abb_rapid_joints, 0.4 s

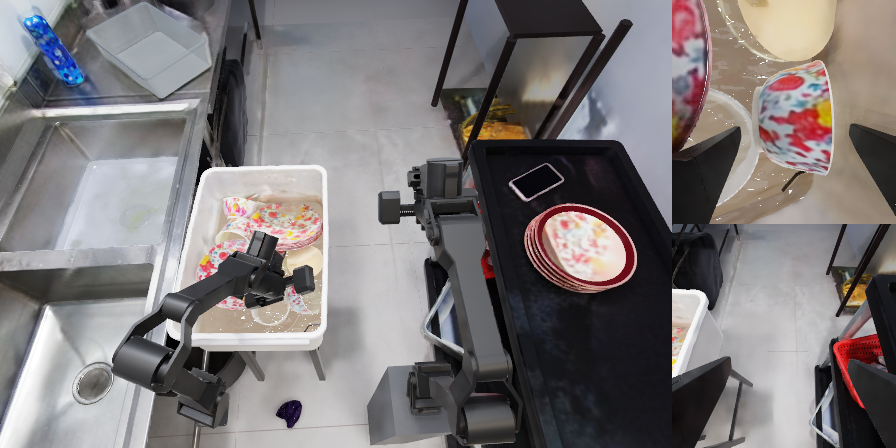R joints 0 70 73 -45 1 1, 351 -231 265, 74 -1 -67, -1 -100 0, 86. L joints -22 91 43 -23 22 -30, 254 52 13, 12 -47 -88, 3 -88 47, 86. Camera -102 -40 920, 52 -2 -85, -5 -100 -1
T_ROB_R: MoveAbsJ [0.0,70.2,72.8,-44.6,0.6,0.6], vmax, fine, tool0;
T_ROB_R: g_MoveTo 86.0;
T_ROB_L: MoveAbsJ [-22.3,91.3,42.8,-23.3,22.5,-29.7], vmax, fine, tool0;
T_ROB_L: g_MoveTo 86.0;

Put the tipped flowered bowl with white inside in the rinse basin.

T_ROB_L: MoveAbsJ [-22.6,92.0,42.8,-22.6,22.4,-29.8], vmax, fine, tool0;
T_ROB_L: g_MoveTo 76.2;
